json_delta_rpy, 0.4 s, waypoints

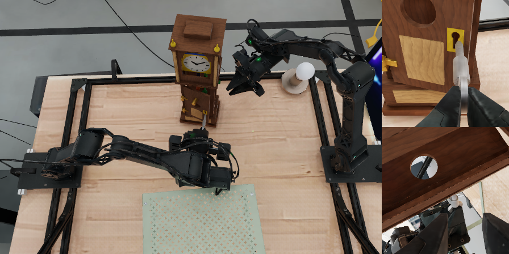R 220 -104 167, -53 80 -29, -19 -45 -87, 20. L 88 -8 142, 91 -17 -38, -19 -98 0, 4. Camera -287 1 1009, 41 3 -91, -1 -100 -4

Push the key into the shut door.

{"right": {"position": {"x": 0.0, "y": 0.0, "z": -0.1}, "rotation": {"roll": 0.0, "pitch": -0.1, "yaw": 0.1}, "grip": 0.26}, "left": {"position": {"x": 12.7, "y": -2.6, "z": -0.2}, "rotation": {"roll": -0.5, "pitch": -0.1, "yaw": 0.5}, "grip": 0.00}}
